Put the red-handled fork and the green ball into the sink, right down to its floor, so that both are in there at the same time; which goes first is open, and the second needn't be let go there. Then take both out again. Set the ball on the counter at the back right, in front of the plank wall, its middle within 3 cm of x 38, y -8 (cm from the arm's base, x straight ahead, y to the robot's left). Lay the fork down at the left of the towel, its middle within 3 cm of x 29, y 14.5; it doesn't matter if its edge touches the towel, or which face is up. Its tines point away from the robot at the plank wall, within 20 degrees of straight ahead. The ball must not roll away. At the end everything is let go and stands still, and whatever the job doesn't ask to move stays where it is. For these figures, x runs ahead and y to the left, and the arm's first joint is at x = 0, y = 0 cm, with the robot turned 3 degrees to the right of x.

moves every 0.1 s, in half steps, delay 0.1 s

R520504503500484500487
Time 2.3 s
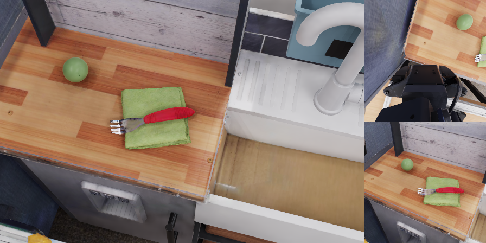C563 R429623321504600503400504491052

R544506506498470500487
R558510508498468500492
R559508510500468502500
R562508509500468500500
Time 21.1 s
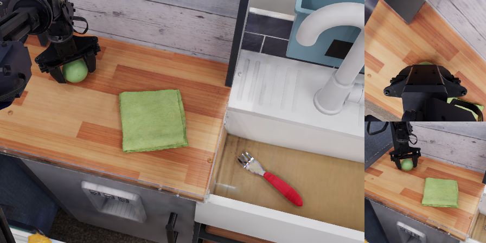C563 R454649348499600501410500457041

R508500500500500500485
R506500499
R506500499
R504500499
hold
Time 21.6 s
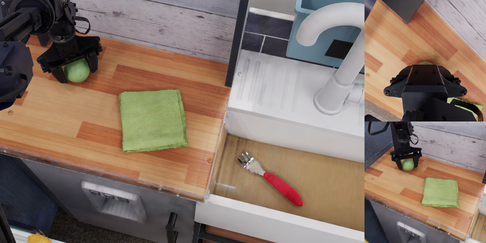C563 R455649348499600502410500457041

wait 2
R502474499
R505448497
R525438490500504500490
R543432486
R560450479502506500490
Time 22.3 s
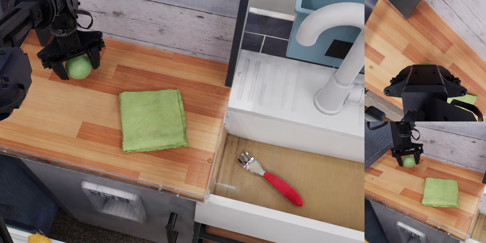C563 R458643346499600500409499458041

R564466474500508500490
R567480471498506500490
R566484473500506500490
R569488469500506500490
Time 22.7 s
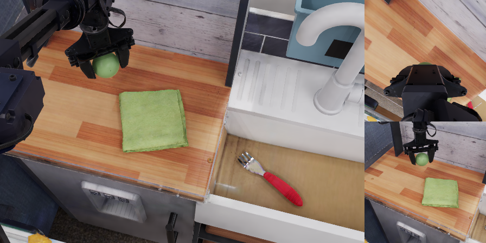C563 R471638342499600501408500460041

R571490470500506500490
R569492471500508500490
R569492471500508500490
R569494471500506500490
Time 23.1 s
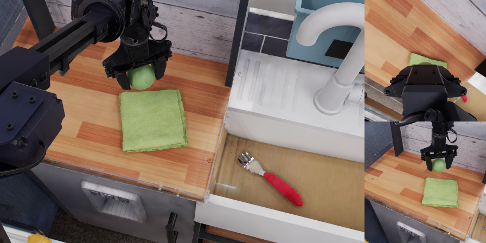C563 R485637337499600501407499463041

R569494471500506500490
R569494471502506500490
R569494471500508500490
R571494472500508500490
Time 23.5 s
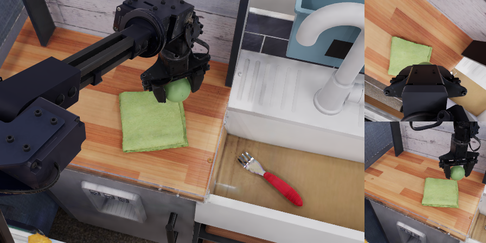C563 R498637331499600501406500466041

R570494474500506500490
R568496473500506500490
R568498473500508502490
R571496472500508502490
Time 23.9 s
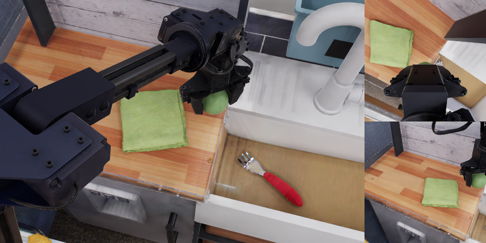C563 R512636326500600502405501469041

R571496472500506500490
R569498471500506500490
R566498473500506502490
R569498471500506502490
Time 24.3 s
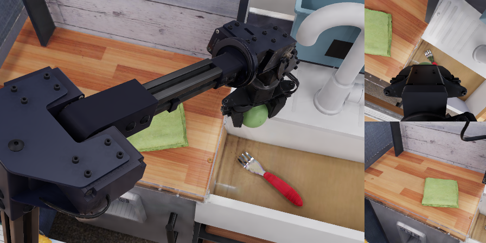C563 R526636320501600502404501472041

R568498473500506502490
R570498474500508500490
R568500473500506500490
R567510471500506502490
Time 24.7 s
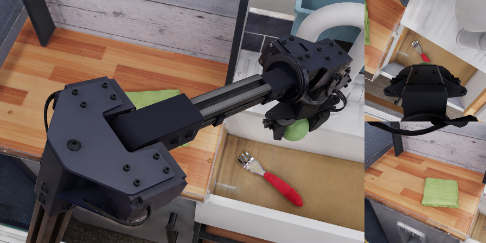C563 R540636315501600502403501475041

R566518473500506502490
R561530476500506502490
R553540478
R544552480500504502490
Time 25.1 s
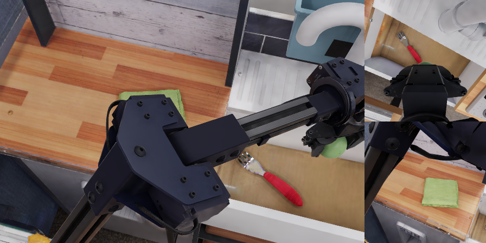C563 R553640310501600502402501478041

R539558483500506502490
R529564489
R527566492500504500490
R519570496
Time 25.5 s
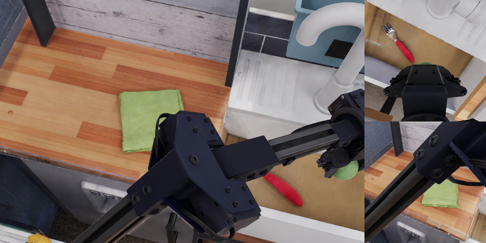C563 R559652306499600501402499481041

R515568497
R508542500
R506534501
R507534504
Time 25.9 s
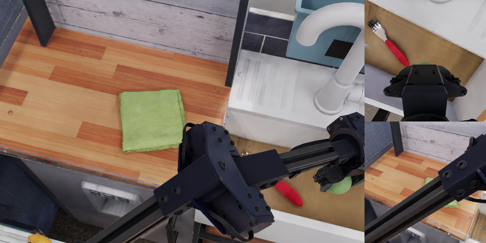C563 R561664305498600501402498482041

R505536503
R504528501
R503520503
R505514503
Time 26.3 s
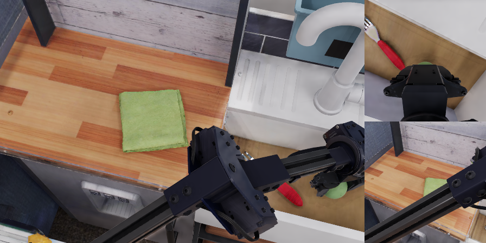C563 R562671305498600501402498482041

R505514503
R503514505
R505512505
R503510505
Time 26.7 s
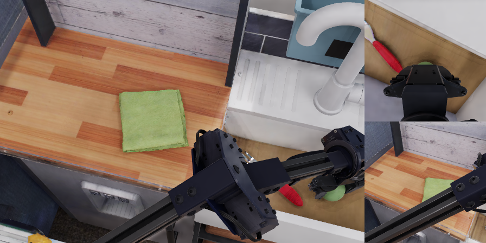C563 R562674305498600501402498482041

R503512505
R503508505
R501506504
R501506504
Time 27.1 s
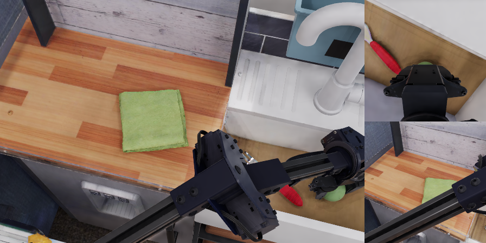C563 R562675305499600501402499482041

R501506504
R501506502
R500506502
R498504501
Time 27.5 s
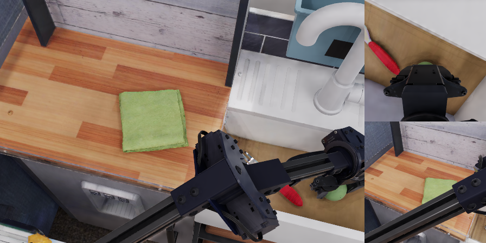C563 R563675306500600502402500482041

R498502501
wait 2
R498476500
R498450500
R495410503
R491380504
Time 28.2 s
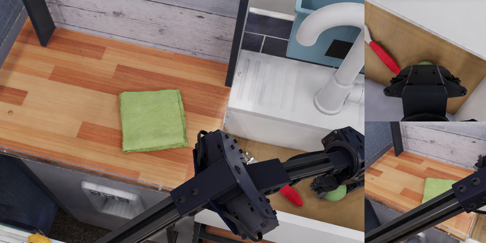C563 R562673305498600501402499482041

R487360509501502494490
R474362512503506495490
R453380516500508498490
R442394521500508498490
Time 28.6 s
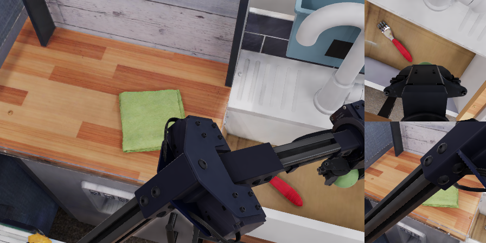C563 R559652305499600502401500484041

R434416525500506498490
R433434523500504498490
R431454523500504498490
R427464522500506498490
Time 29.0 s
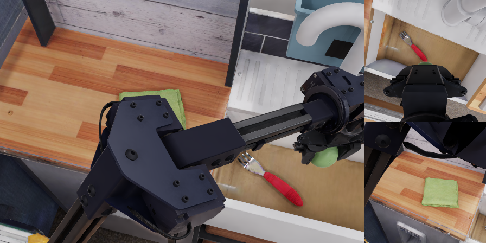C563 R547640308498600501401498489041

R427472524501506496490
R427476524
R427480524503504497490
R425480523502506499490
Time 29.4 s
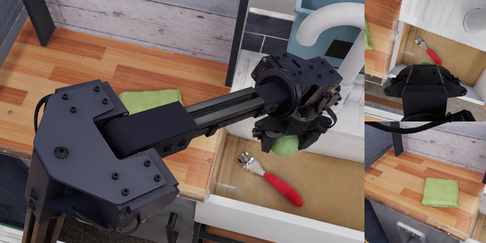C563 R533639312498600500400498494041

R425480523502504499490
R427480524501504496490
R426482525501504496490
R426482527503504497490
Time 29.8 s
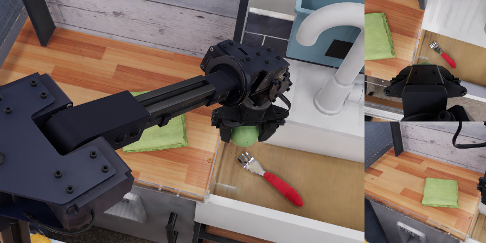C563 R519638315498600500400498499041

R428484534503504497490
R435484540503504497490
R446484555502502499490
R455486561502502499490
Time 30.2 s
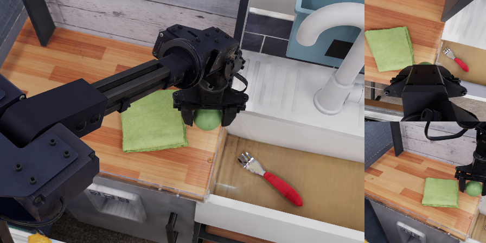C563 R507638322498600500400498503041

R469486569502504499490
R477490571500504500490
R483500570498504500490
R486508567500504500490
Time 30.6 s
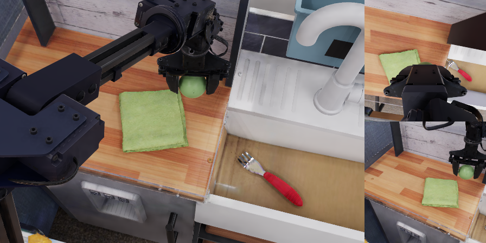C563 R502637336500600502400500507041

R488504542
R492512525498502500490
R493518519
R491522519500504500490
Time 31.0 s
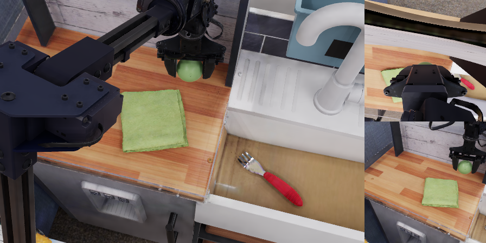C563 R502641343499600501400499509041

R492512517
R495506511
R496504509
R497504505
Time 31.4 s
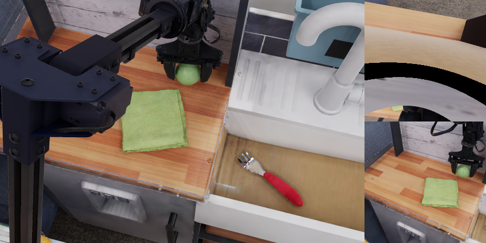C563 R501646345499600500401499510041

R495504503
R495502505
R495502505
R495504503
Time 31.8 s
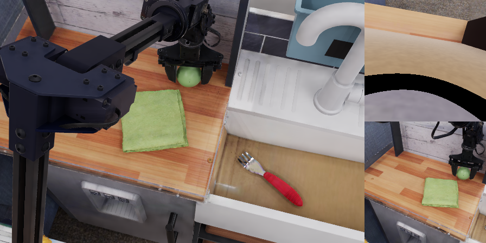C563 R502649346499600501401499510041

R493498502
R493492502
R493492502
R493492502
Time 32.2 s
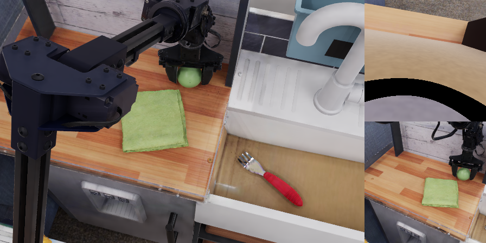C563 R502649346500600502401500510041

R493492502
R494494501
R496494501
R496496501
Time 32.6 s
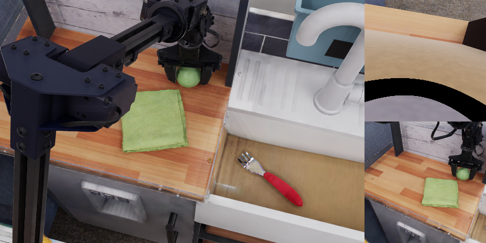C563 R501649346500600502401500511041

hold
hold
hold
R500498500500502500514
R500500500500502500511
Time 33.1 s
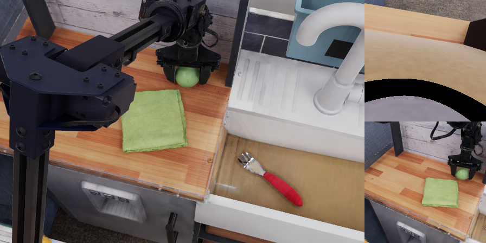C563 R501649346500600502401500511042

R500500500500500500509
hold
hold
hold
